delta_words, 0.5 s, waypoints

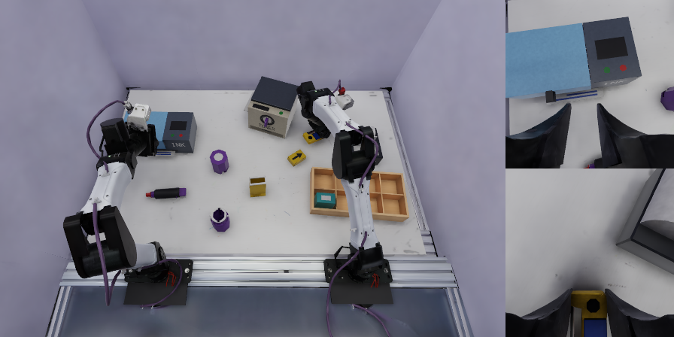R 267 929 657, 60 76 26, 45 -4 -89, 45. L -340 810 534, 11 54 83, 99 3 -15, 35. Camera 957, -1 88 47, 100 1 0

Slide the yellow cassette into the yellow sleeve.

R left 54 up 42 near 51 tipnear 4 ccw 5 tipleft 14 close 45 L right 80 up 21 near 36 tipnear 2 cw 8 tipleft 1 open 38
